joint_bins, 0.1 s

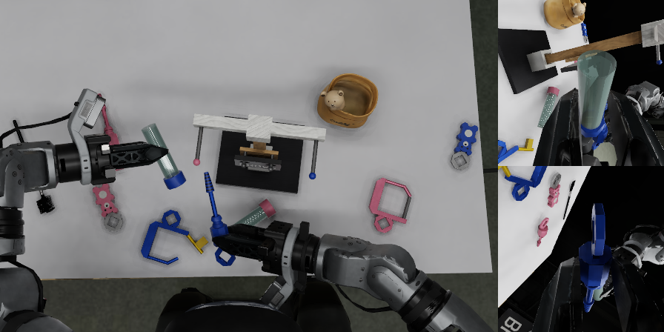R joints -15 -41 39 -22 -94 -30 -8, 178 34 133, 22 93 -29, -44 36 82, 22. L joints -44 58 -17 24 -71 75 -53, 288 120 177, 18 -93 -32, -28 -36 89, 21. Camera 109 0 1028, 18 0 -98, -1 -100 0

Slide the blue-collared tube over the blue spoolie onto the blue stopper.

121 132 132 132 126 122 130 0 128 127 128 128 129 127 127 0
